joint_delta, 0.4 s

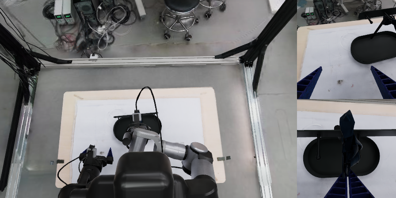R joints -43 -15 59 -105 -10 96 -21, 346 10 178, 48 3 -88, 8 -100 1, 5. L joints 50 18 -12 -140 10 28 92, 239 219 208, 80 -12 -59, -14 -99 1, 103. Camera 75 -47 1469, 32 0 -95, -3 -100 -1

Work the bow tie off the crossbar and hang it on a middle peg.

R495438510459467488518495
